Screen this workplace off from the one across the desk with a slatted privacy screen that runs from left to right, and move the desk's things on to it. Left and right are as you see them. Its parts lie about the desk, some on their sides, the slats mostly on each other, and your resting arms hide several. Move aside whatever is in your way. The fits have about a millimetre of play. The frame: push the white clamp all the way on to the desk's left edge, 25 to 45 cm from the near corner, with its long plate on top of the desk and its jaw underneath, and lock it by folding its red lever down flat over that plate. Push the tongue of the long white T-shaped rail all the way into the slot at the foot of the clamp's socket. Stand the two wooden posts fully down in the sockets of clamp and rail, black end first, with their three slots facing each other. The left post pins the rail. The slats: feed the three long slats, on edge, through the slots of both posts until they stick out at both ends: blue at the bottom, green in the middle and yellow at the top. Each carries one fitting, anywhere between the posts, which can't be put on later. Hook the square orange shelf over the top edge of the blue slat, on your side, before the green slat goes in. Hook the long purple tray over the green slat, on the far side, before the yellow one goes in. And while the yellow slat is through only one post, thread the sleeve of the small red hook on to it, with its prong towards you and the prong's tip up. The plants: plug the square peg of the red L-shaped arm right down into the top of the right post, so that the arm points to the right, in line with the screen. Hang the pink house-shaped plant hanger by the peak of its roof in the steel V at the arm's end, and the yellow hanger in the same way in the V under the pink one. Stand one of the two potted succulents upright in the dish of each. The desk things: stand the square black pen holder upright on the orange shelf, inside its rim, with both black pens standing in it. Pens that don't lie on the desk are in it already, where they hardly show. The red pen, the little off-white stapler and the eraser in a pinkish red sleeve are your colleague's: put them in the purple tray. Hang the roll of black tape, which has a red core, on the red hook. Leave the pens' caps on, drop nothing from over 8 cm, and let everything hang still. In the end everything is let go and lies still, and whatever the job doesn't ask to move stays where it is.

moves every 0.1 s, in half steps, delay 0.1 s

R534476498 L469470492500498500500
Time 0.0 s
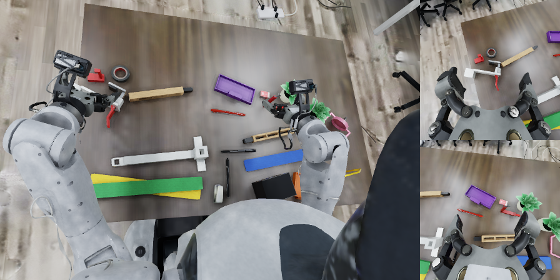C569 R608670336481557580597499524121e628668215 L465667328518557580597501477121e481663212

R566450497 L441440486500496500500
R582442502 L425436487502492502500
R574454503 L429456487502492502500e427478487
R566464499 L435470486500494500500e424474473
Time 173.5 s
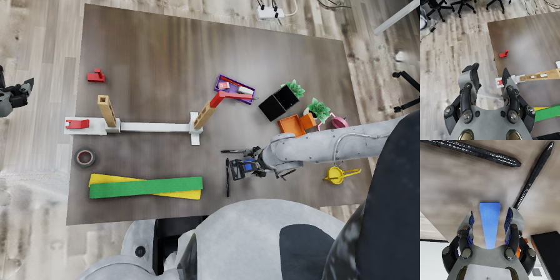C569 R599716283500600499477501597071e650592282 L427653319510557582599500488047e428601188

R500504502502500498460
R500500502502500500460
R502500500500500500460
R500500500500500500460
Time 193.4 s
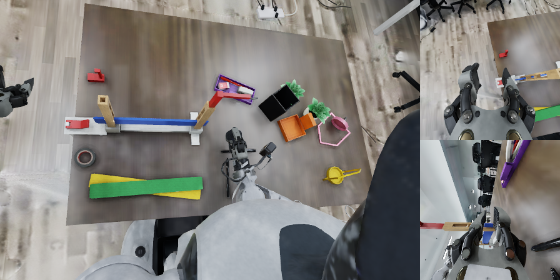C569 R579696313481510598522597495016e654657218 L427653319510557582599500488047e428601188

R552504504492478468500
R552504504492478468500
R553502506492480468500e561442508
R553502506492480468500e555442506
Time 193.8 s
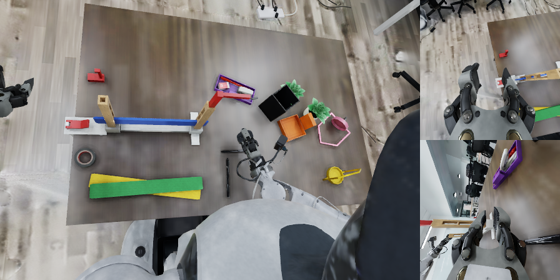C569 R589697314469522593545589494016e668646220 L427653319510557582599500488047e428601188

R552504504492480468500
R552506504492480466500
R552504504492480468500
R553500506492480468500
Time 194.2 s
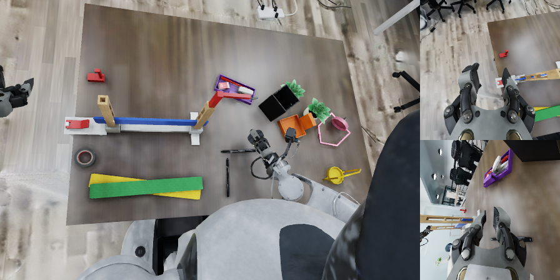C569 R600700314462538584566575497016e678633223 L427653319510557582599500488047e428601188

R553502506492480468500
R553502508492480468500
R553502506492478466500
R551500508492478468500
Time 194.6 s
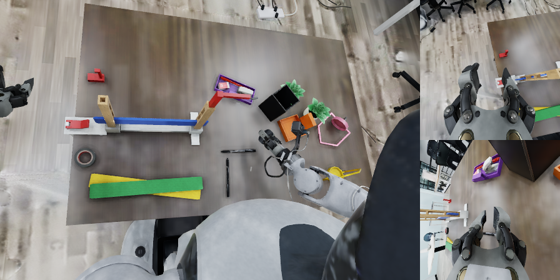C569 R609701314460551576580560502016e683623226 L427653319510557582599500488047e428601188

R553500508492480468500
R553502508492480468500
R553502508492480468500
R555502510494480468500
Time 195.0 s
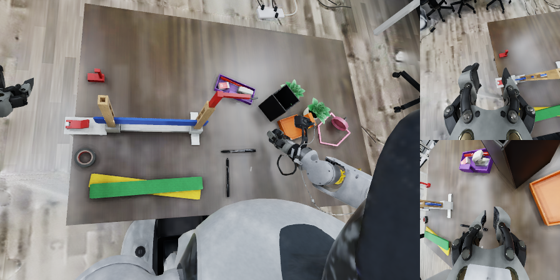C569 R618703315461565565590541512016e685614227 L427653319510557582599500488047e428601188

R555502510494480468500
R555504508492482468500
R553502508492482468500
R549500509494482470500
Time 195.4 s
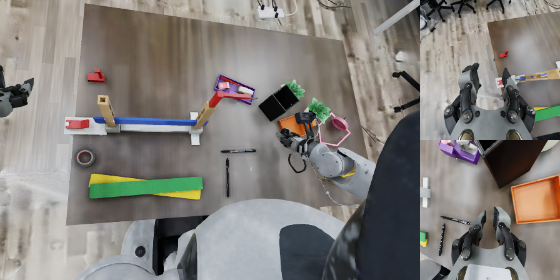C569 R630704315470578554595519526016e686610228 L427653319510557582599500488047e428601188

R541500509494486476500
R531500508495490482500
R517498507499494490500
R512498505499494492500
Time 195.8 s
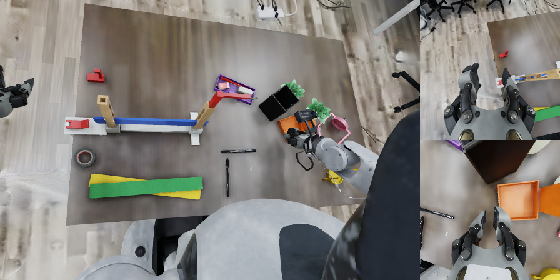C569 R635705316476583550594508532016e686609229 L427653319510557582599500488047e428601188

R514500503497494490500
R514500505497494490500
R512500505497494492500
R510500503497494492500
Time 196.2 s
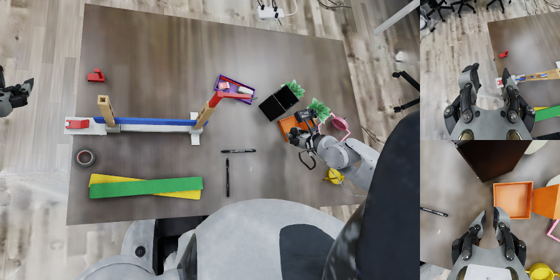C569 R638705316479586547593503536016e686609229 L427653319510557582599500488047e428601188

R512500505497494492500
R506500504498496494500
R502498504
R498498504
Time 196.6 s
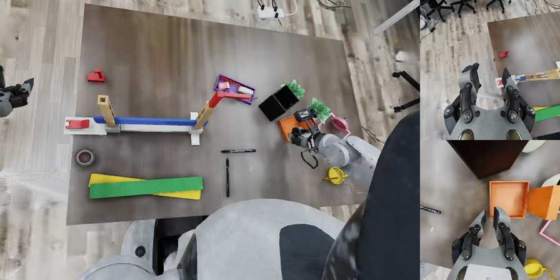C569 R640706316482587545592499539016e686610229 L427653319510557582599500488047e428601188

R496498502
R498498502
hold
R496498502
R496498502
R496498502
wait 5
R497516510
R491534521
R489540521
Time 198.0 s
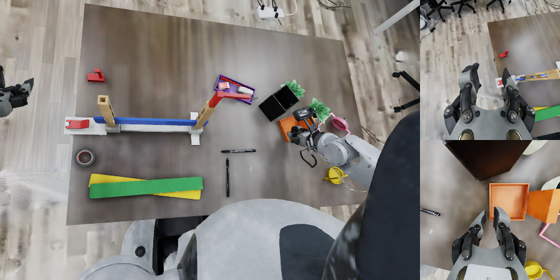C569 R639709319482587546592499539016e685614230 L427653319510557582599500488047e428601188

R489538517
R493524511
R496514504
R498506500500500502484
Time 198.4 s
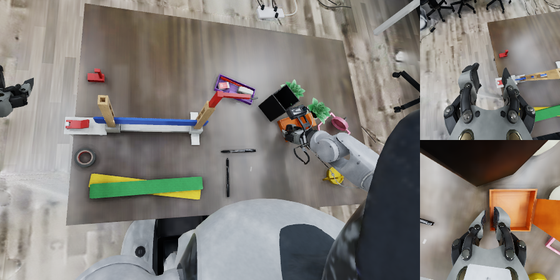C569 R638713321481587546592500539011e683619232 L427653319510557582599500488047e428601188

R500504498500500500484
R502504498500500500493
R502504498
R502504498
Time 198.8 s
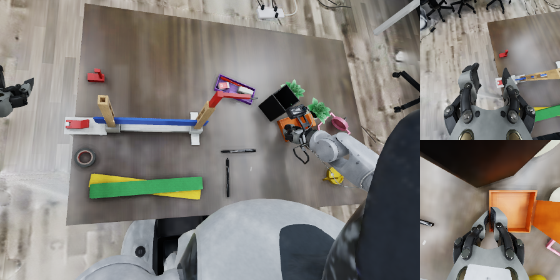C569 R638713321481587546592500539003e684619232 L427653319510557582599500488047e428601188

R502504496
R502490496
R502474498
R504452500
R504438504
R504458504
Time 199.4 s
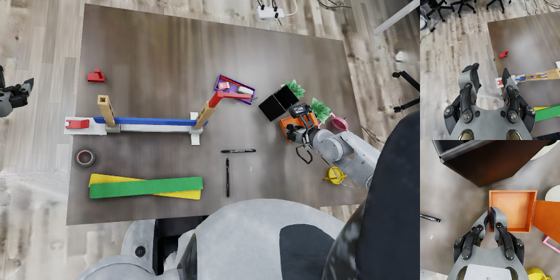C569 R638706321481587545592500539003e684616231 L427653319510557582599500488047e428601188

R504484504
hold
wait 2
R484490477500494502498
R467482454498488506498
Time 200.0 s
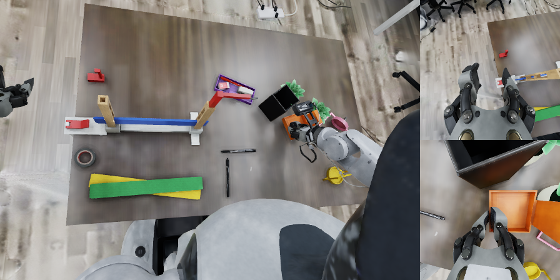C569 R636702319478586546591501541003e686611230 L427653319510557582599500488047e428601188

R458482439496486506498
R475490460498492502498
R469490462498490502498
R457484457500484506498
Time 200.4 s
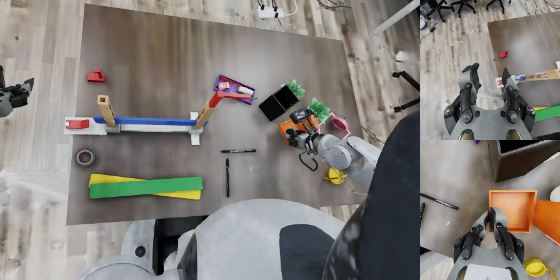C569 R628699310472586543587504548003e687605228 L427653319510557582599500488047e428601188

R446482448501480508498
R469490464500490504498
R466490466498488502498
R453486461498484504498
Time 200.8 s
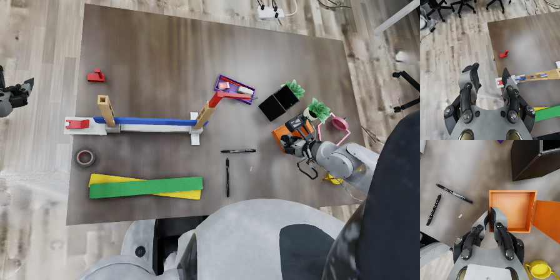C569 R621696304466585540583507556003e687602227 L427653319510557582599500488047e428601188

R441484454500480506498
R464490468500488504498
R462490469498488504498
R451486463498484504498
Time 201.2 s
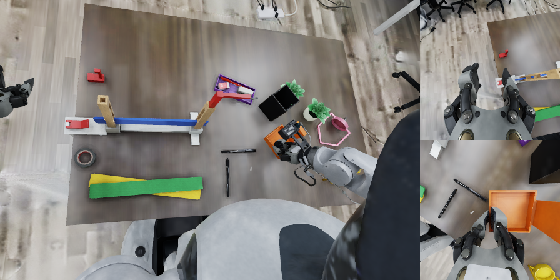C569 R611693296459584535575509565003e687601227 L427653319510557582599500488047e428601188

R437484456496480506498
R458490473498486504498
R456488475498488504498
R446486468496484504498
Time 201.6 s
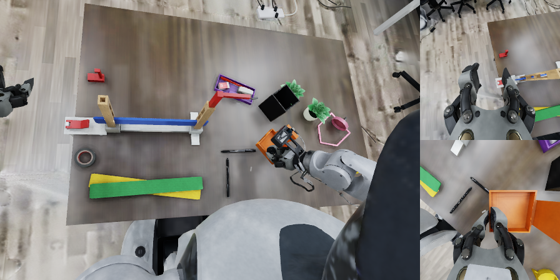C569 R602691289454584528568513572003e687604228 L427653319510557582599500488047e428601188

R429480463496480506498
R452486479498488504498
R451486481496488504498
R442486474494484502498
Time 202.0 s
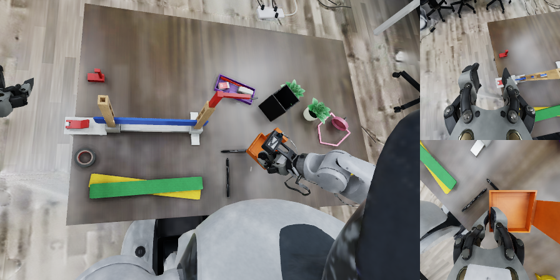C569 R594689284451584522561516578003e686609229 L427653319510557582599500488047e428601188

R426480469494480504498
R449486482498488504498
R447486486498488504498
R438488478494484502498
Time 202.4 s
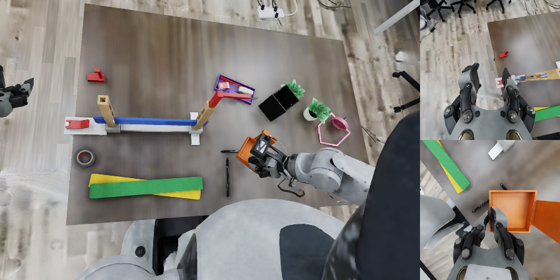C569 R583687279448585514553519583003e683620232 L427653319510557582599500488047e428601188

R422484475492482505498
R447488486496488504498e467562518
R445490490496488504498e461562521
R435494484494486502498
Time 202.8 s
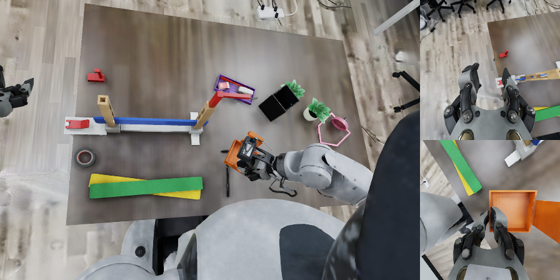C569 R572685275447585504544523587003e676632238 L427653319510557582599500488047e428601188

R419488484494482504498
R443490490496488502498
R444494496500486502498
R433500495502482502498
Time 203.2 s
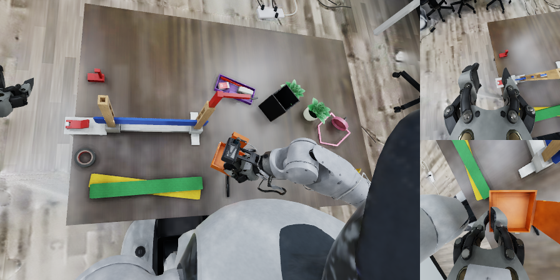C569 R559684273447584496533525591003e665642246 L427653319510557582599500488047e428601188

R417498492500480504498
R445498494500486502498e459510545
R446502504504486502498e459502549
R437510510510480499498
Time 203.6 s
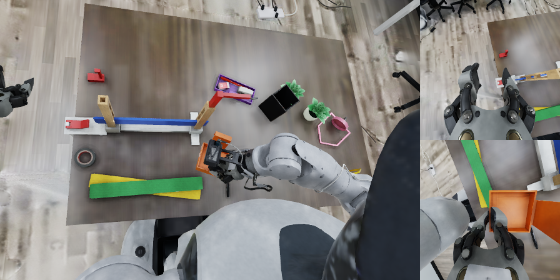C569 R547685273447584492523524594003e654647254 L427653319510557582599500488047e428601188

R424510509512478501498
R425514515514476501498
R429522523518476499498e437494550
R443520522516482499498e453488545
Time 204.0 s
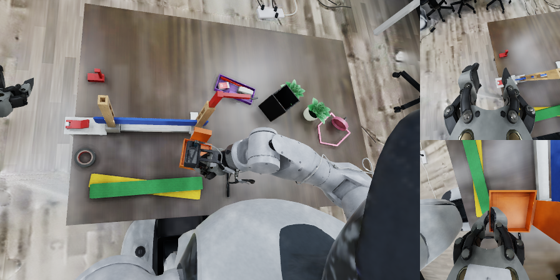C569 R534688276449585493508513599003e643648262 L427653319510557582599500488047e428601188

R456524529516482499498
R462528537516482499498
R468528534514486499498
R474520524510490499498
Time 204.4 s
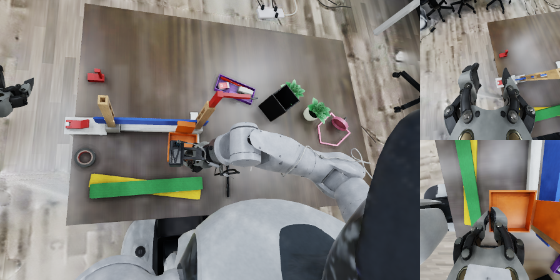C569 R527694283450587496497503600003e636646268 L427653319510557582599500488047e428601188

R483520519506492500498
R489518517
R495518514
R495514510502498500498
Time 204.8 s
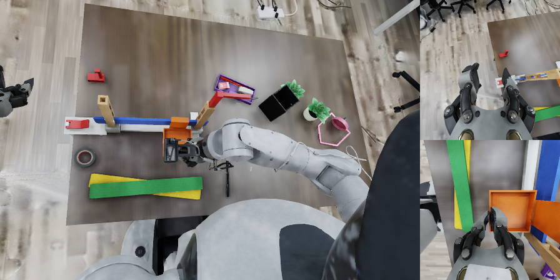C569 R526697286450587497494501600003e634646269 L427653319510557582599500488047e428601188

R495512508
R494510506
R497510508502498500498
R495510508
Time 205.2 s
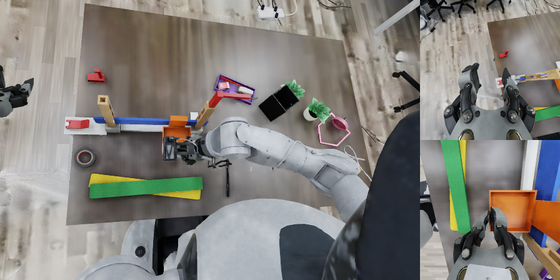C569 R525699288451587497493499600003e633646269 L427653319510557582599500488047e428601188

R494508504
R496504500
hold
hold
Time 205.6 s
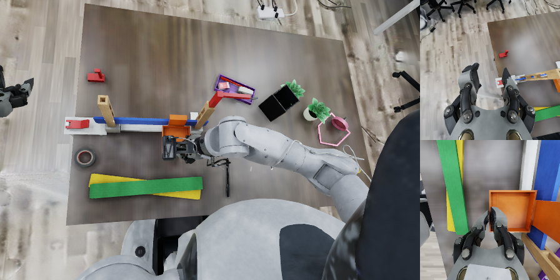C569 R525700289451587497493499600003e633646269 L427653319510557582599500488047e428601188

hold
R500508500500498502498
R502516500
R504520500
R504518498
R502516500
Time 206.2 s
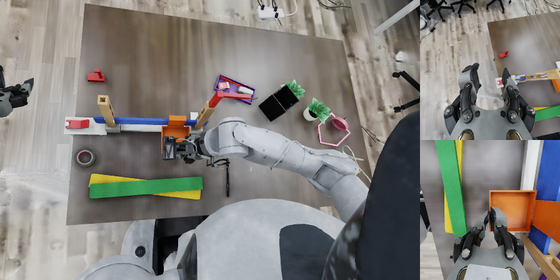C569 R525703289450587497492499600003e633647269 L427653319510557582599500488047e428601188

R500516500
R500514500
R500512498
R500514498
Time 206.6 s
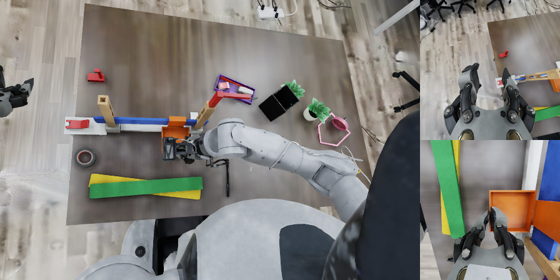C569 R525705289450587497492499600003e633647268 L427653319510557582599500488047e428601188

R500516498
R500510498
R498504498
hold
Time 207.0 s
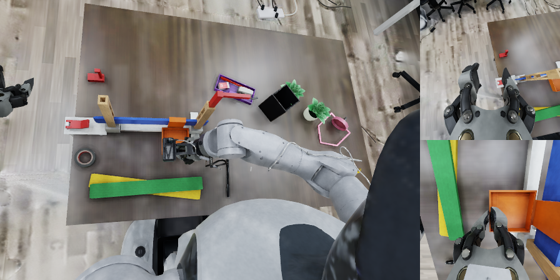C569 R525707289450587497492499600003e633648268 L427653319510557582599500488047e428601188

hold
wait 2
R500500498500498500514
R500500498500498500514
R500500500500500500511
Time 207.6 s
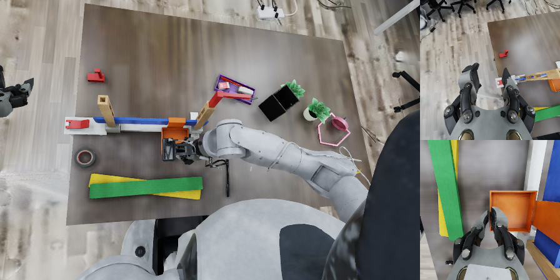C569 R525707289450587497492499600013e632648268 L427653319510557582599500488047e428601188

hold
hold
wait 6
R512480501
R524460500
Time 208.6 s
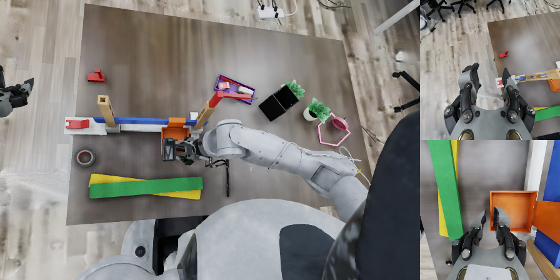C569 R526706289450587496492499600015e633647268 L427653319510557582599500488047e428601188

R539466483501500486500
R547484461502500472500
R542496441504496468500
R538502435504494466500
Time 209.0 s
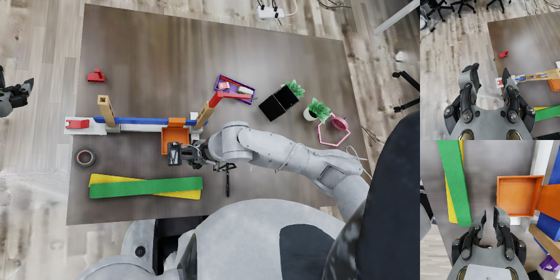C569 R535703282466594498492500600015e634645269 L427653319510557582599500488047e428601188

R519502459503496480500
R514500467501496484540e484472529
R526504466502498478540e481464537
R526502466504496478540
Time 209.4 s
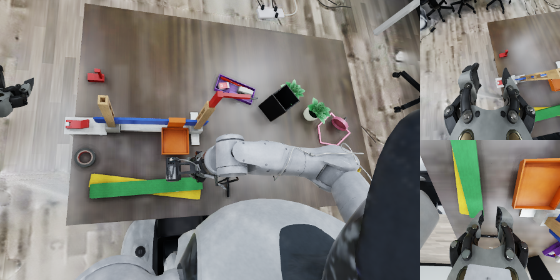C569 R541704273484599499491500600053e631642273 L427653319510557582599500488047e428601188

R512500477501496488529
R509500481501498490517e486474523
R515502481501498488506e482464529
R513500485503496490500
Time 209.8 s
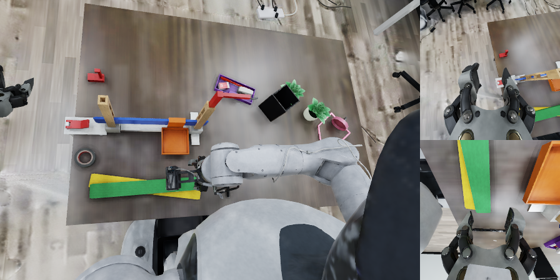C569 R543705269492600499490500599075e627638277 L427653319510557582599500488047e428601188

R509500487503498492500
R507500485501498492500e481472521
R507500485499498492500e480462525
R508498495503498492500
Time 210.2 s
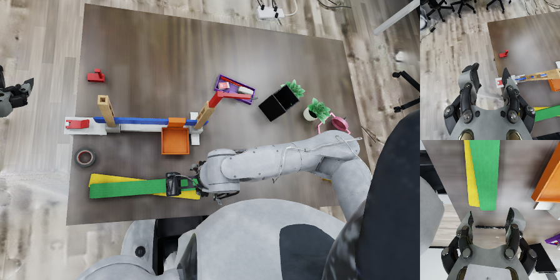C569 R545705266498600499490501599075e624634281 L427653319510557582599500488047e428601188

R508500493502498494500
R505500492500498496500e485470517
R504500496e487470517
R502498506
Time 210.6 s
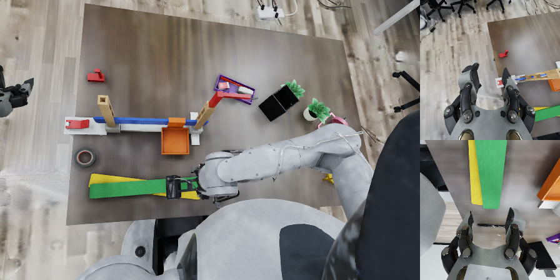C569 R546705265500600499489501599075e622630283 L427653319510557582599500488047e428601188

hold
hold
hold
R500518498
R502540496
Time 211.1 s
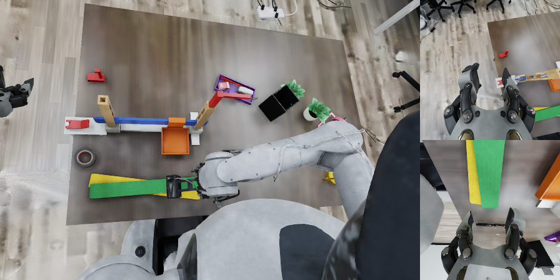C569 R546707265500600500489500599075e621629284 L427653319510557582599500488047e428601188

R504546496e486494505
R504542496e481484509
R502524506
R502512504
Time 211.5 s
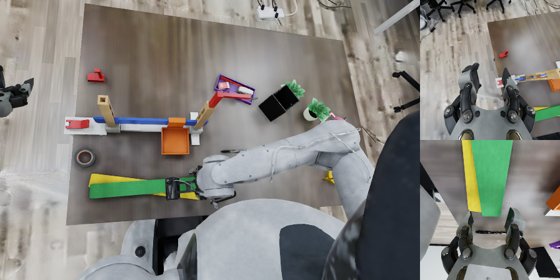C569 R546714264500600499489501599075e620628284 L427653319510557582599500488047e428601188

R500504502500500498460
R500502502500500498460e492488505
R500502500500500500460e492488507
R500500502502500500460
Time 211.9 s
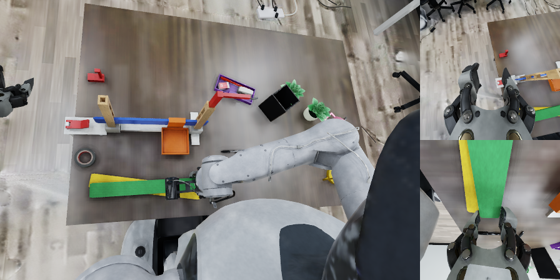C569 R546715265500600499489501599044e619627285 L427653319510557582599500488047e428601188

R500500500502500500460
R500500500500500500460
hold
R500486500
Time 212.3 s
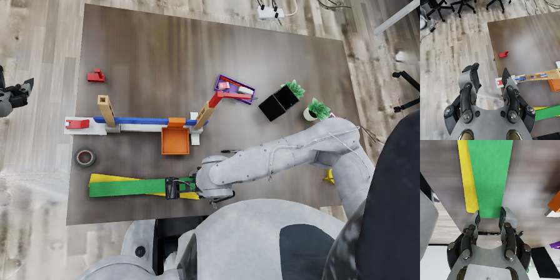C569 R546715264500600500489500599044e618626285 L427653319510557582599500488047e428601188

R500472500
R500452502
R500442504e497448520
R498462504e495456516
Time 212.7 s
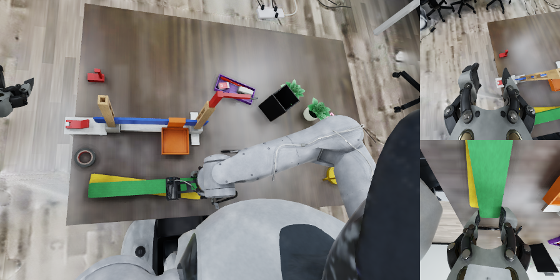C569 R546706264501600499490501599044e619622287 L427653319510557582599500488047e428601188

R499486510
hold
hold
hold
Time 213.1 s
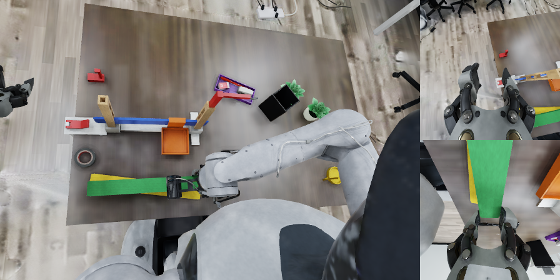C569 R547704264501600499489501599044e618617288 L427653319510557582599500488047e428601188

R494452498
R486406499500500504490
R468382508503502512490
R465384508503504516490e503426514
R455388511503504520490e499422512
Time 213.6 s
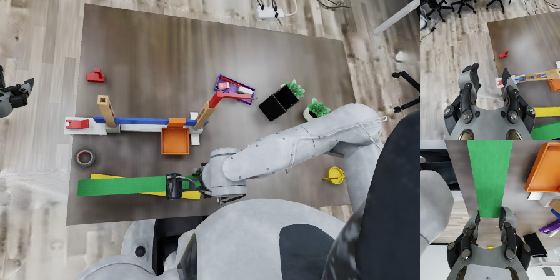C569 R542685264495600498491501600044e619610290 L427653319510557582599500488047e428601188

R447390518508504522490
R439392518506506526490
R437396516504508528490
R435398523506510530490e502446500
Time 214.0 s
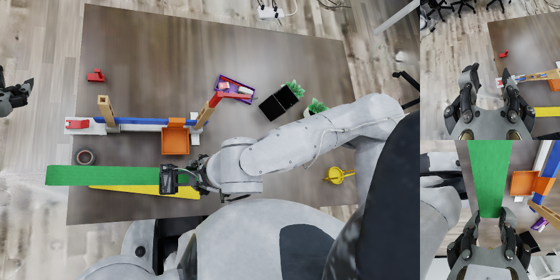C569 R529661267476597502497497600044e619598291 L427653319510557582599500488047e428601188

R436398529506512530490e502444500
R441398542510514529490
R441402544508516532490
R448404554508518534490
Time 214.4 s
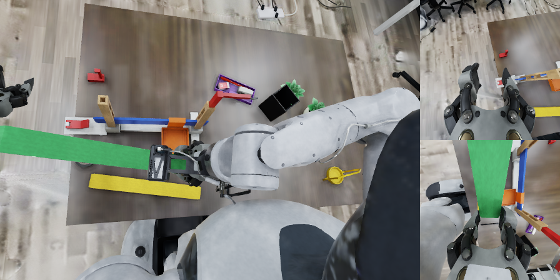C569 R518644273458590509506492600044e620592291 L427653319510557582599500488047e428601188

R452406561510520533490
R465414573512524531490
R475420576512524529490
R490428583514526527490
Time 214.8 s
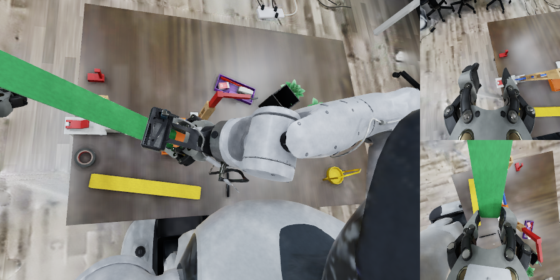C569 R511626286442578524523488597044e623590290 L427653319510557582599500488047e428601188

R500434588514528527490
R514450581513526521490
R523462573513522515490
R524470562511520513490
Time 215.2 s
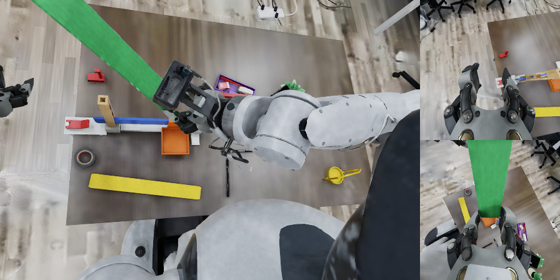C569 R513615304436564544544483588044e629590290 L427653319510557582599500488047e428601188

R532478562511520511490
R538484561513520509490e530518496
R544486563513522509490e530520494
R527494536504514506490
